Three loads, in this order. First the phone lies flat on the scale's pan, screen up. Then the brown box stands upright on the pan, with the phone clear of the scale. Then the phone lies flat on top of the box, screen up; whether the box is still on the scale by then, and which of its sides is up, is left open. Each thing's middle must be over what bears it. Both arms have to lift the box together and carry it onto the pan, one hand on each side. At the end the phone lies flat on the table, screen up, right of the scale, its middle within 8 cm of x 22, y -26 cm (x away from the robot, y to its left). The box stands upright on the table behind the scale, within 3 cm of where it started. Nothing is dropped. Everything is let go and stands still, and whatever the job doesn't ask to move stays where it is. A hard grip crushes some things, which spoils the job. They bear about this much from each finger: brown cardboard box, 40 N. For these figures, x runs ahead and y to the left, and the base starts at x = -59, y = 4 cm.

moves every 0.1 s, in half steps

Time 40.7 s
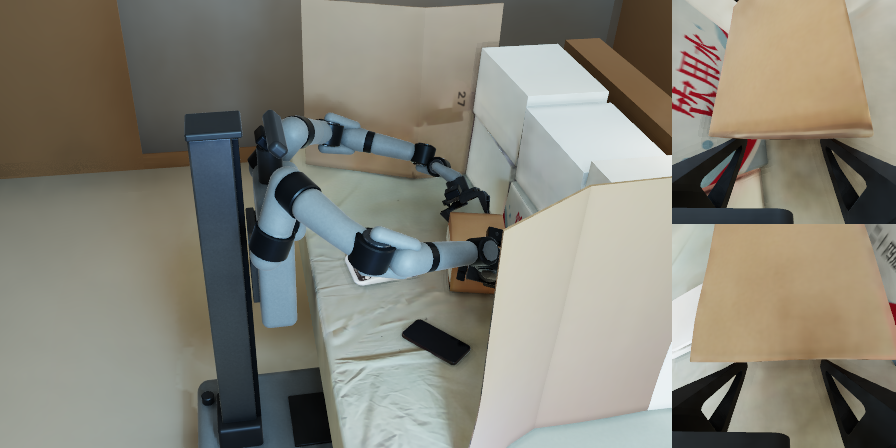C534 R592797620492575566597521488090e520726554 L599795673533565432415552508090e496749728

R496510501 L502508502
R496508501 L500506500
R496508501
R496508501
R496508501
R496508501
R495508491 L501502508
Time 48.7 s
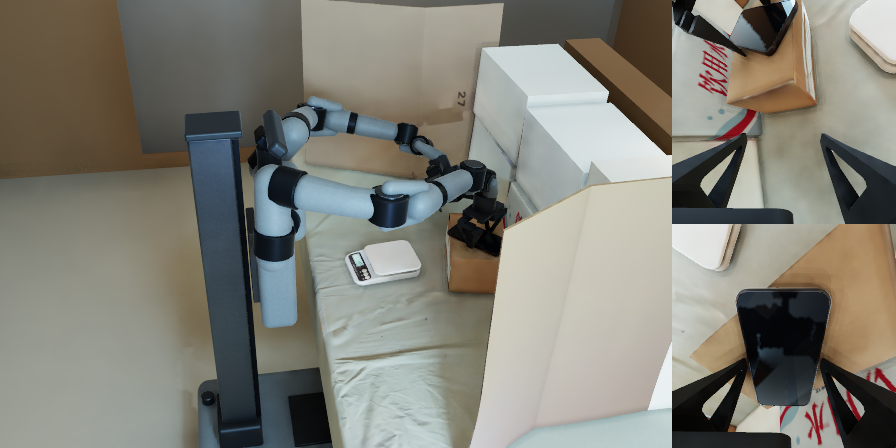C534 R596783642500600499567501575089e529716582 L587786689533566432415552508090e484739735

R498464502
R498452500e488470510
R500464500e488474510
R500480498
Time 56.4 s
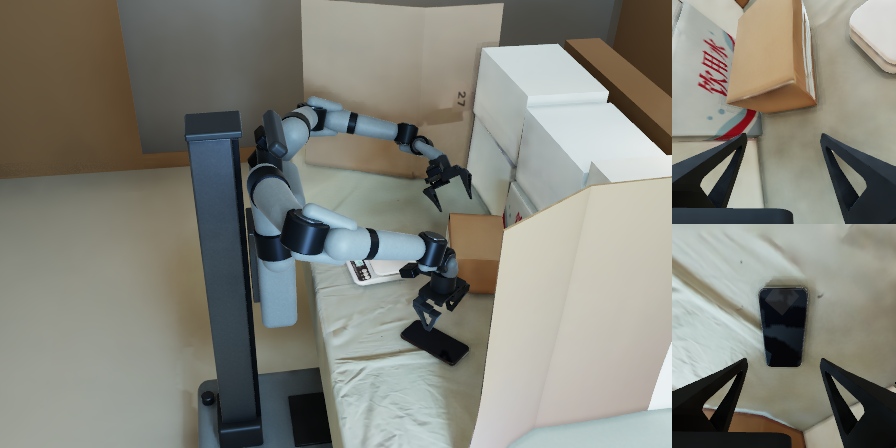C534 R561791574499600500566501575089e486706543 L587786689533566432415552508090e484739735

hold
hold
hold
hold
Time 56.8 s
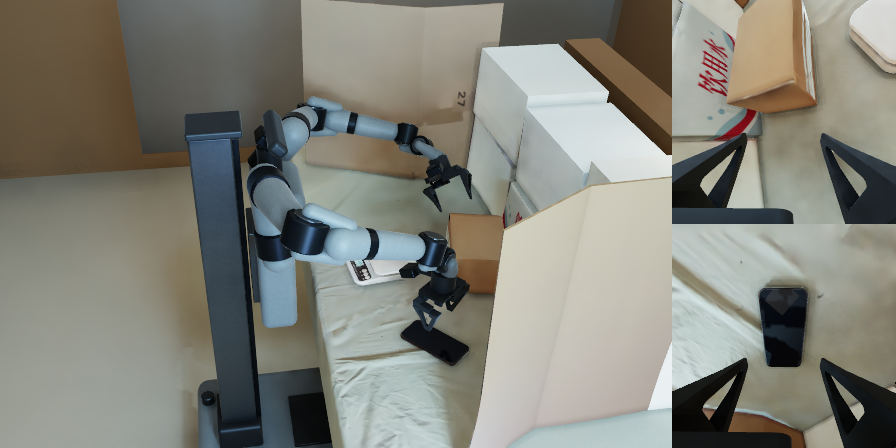C534 R561791574499600500566501575089e486706543 L587786689533566432415552508090e484739735

done
